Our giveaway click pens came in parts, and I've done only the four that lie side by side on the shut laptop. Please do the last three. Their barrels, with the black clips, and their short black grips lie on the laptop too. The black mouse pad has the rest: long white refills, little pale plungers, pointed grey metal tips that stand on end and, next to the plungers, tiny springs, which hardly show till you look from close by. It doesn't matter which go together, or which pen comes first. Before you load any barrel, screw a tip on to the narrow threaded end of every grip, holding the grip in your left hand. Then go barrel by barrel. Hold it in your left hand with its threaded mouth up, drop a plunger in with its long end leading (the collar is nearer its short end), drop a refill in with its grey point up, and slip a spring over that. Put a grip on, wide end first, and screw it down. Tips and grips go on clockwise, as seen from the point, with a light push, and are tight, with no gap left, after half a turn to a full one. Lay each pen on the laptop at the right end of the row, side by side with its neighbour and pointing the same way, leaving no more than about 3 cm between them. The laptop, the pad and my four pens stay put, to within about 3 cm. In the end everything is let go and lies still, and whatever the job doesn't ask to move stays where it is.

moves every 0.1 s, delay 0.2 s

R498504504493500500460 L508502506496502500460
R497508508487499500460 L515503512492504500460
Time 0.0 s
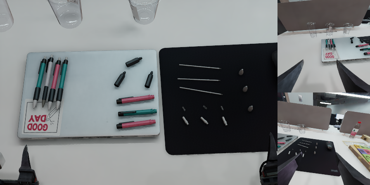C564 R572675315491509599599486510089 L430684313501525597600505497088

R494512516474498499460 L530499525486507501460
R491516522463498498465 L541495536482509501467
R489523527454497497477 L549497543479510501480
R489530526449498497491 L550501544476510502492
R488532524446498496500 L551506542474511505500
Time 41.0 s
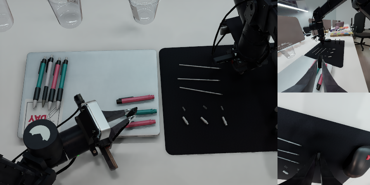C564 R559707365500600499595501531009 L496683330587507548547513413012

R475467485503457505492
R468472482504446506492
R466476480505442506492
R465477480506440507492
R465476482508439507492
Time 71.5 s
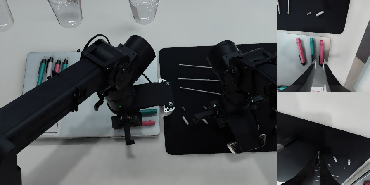C564 R549709334501600499405501469006 L492697331512599501512499401020

R500502499 L503495498501502497500
R500502499 L504495499501501497500
R501502498 L504495499
R500502499 L504496499
R500502499 L503498498
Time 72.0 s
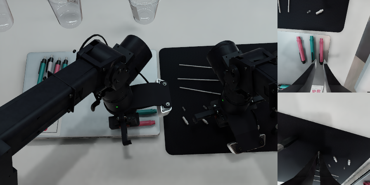C564 R549709334501600499405501469006 L492696331513599502512500401020

R501502499 L502499499
R501502499
R500502498
R500502499
R501502499 L504502500
R501502499 L508504501
R500502498 L514510501499501500500
R500502499 L518515502
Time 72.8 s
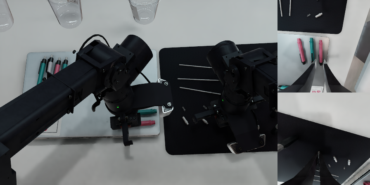C564 R549709334501600499405501469006 L494696331515599502510500401020

R501502499 L515517501
R500502499 L510516501
R500502499 L505512502
R500502498 L502510501
R501502499 L500507500
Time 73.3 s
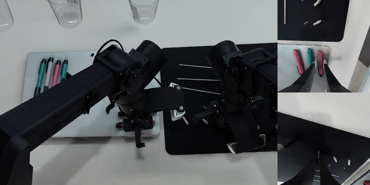C564 R549709334501600499405501469006 L500702332515599501509500400020

R501502499 L500505500
R500502499 L500504500
R500502499 L500504500
R501502499 L500503500499500501480
R501502499 L500503500499500501480
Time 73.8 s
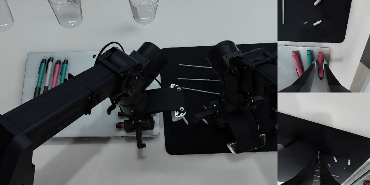C564 R549709334501600499405501469006 L500703332515599501509500400020

R500502499 L500502500500500500492
R500502499 L500501500500500500492
R501502499 L500501500500500500492
R501502499
R500502498
R500502499
R501502499
R501502499
R500502499
R500502499
R501502499
R501495499 L500494500
R500488499 L500487500
R497475499502507503495 L499474500502496495492
R493465500505515507495 L499464500505492490492
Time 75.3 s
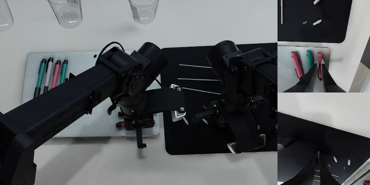C564 R550708334502600498405501469006 L500702332515599501509499400010

R485462501510530516495 L500462501510485476492
R479467502513542523495 L501467504514479465492
R474470504512550530495 L502469509516476456492
R471470507511552535495 L506466512518477450492
R470468507506550541495 L506463512519482446492
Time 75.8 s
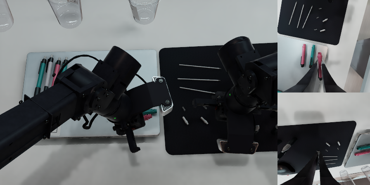C564 R544695332482597516403479515006 L498691330547585523534506406010

R469466508503548546496 L505460512521487444492
R469465507498543550496 L503467511521493447492
R469463507495539553496 L499473510522497451492
R468461507490533557496 L497483506518500465492
R468459507487528559496 L496485503515501476492
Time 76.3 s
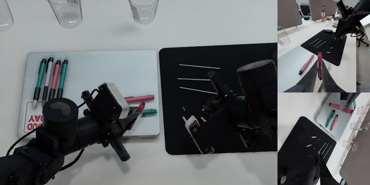C564 R531685332448573545468435569006 L499686332584522551553492416010

R468458505482521561496 L498486503510501487492
R468456504480515561495 L498489501505500495492
R465460503477507560495 L499491502503499498492
R463465502476501558495 L499495502
R457475499481498546495 L499496502
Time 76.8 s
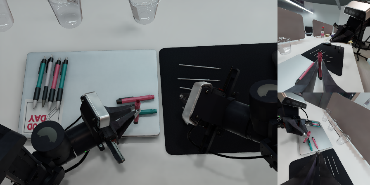C564 R516673333420528553544469584006 L499683333586499551550492414010

R452482498487496536496 L499496503
R461488499494498521496 L499497502
R473489501499500511495 L499498502
R487487502503501506495 L499498501
R495490502503500504495
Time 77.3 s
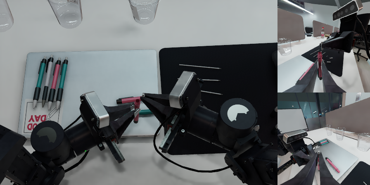C564 R497671332412502547547512588006 L498682333586498551551493414010

R499489502503500503495
R499489501503500503495
R499489501503500502495
R499489501503500502495
R500491501
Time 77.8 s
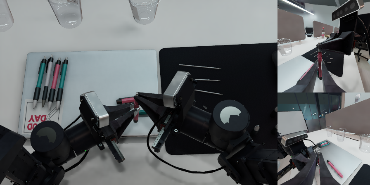C564 R496671332412500547547513587006 L498682333586498551551493414010

R500494500
R500496500
R500498500
hold
hold
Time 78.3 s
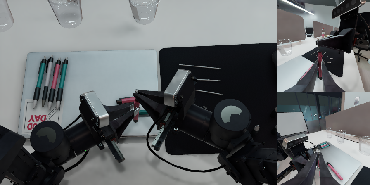C564 R496669332412499547547512588006 L498682333586498551551493414010

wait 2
R500501500
R501503499
R501506498
R502510498
R501513498
R500512498
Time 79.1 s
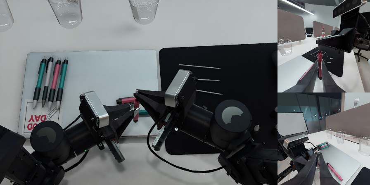C564 R496669332412498547547511588006 L498682333586498551551493414010

R500509498
R500507498
R500505499
R500505499
R500504499499500500514
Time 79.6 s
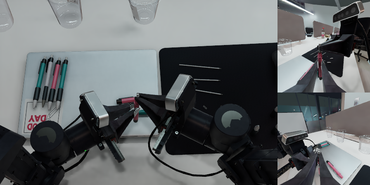C564 R496672332412498548547511588006 L498682333586498551551493414010

R500504499499500500509
R500504499499500500506
R500505499
R499503499
hold
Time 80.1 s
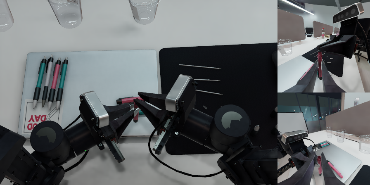C564 R496673332412498548547511588015 L498682333586498551551493414010

hold
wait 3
R506500497
R511499495
R518499496492501501500
R522499498484503502500
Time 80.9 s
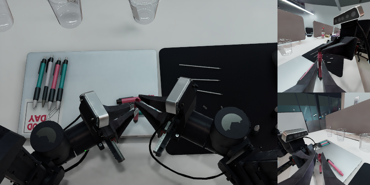C564 R498674330412499548547512587015 L498682333586498551551493414010

R521508508466508503500
R518516516452511503500
R517522523443517504500
R517525524440521505500
R518526524440526505500
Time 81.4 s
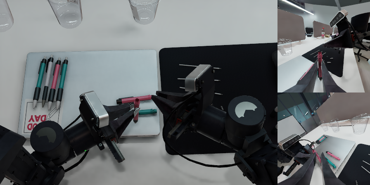C564 R507675336419522555557555562015 L498682333586498551551493414010

R518525522441529504500
R519526521443533503500
R520527520445536501500
R521525519448539499500
R522524518450541498500
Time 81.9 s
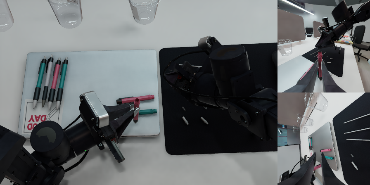C564 R514683352443566549560574469015 L498682333586498551551493414009

R522523517453544495500
R522522516454546492500
R524522516459544489500
R526522515463540488500
R523518509474528490500
